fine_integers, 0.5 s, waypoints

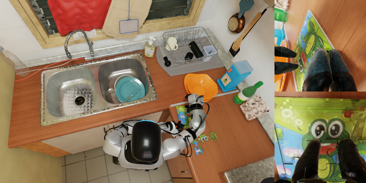R 285 -309 20, 4 0 -100, 15 -99 1, 22. L 186 -262 13, 22 -88 -43, -47 29 -83, 0. Camera -118 26 1010, 47 2 -88, 7 -100 2
28493,-30943,1954,31283,2369,699,2218,18578,-26235,1303,8143,-24535,16348,0

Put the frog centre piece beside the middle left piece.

29028,-30714,2153,31267,2442,971,2170,19175,-24669,-1200,8796,-25301,15179,0
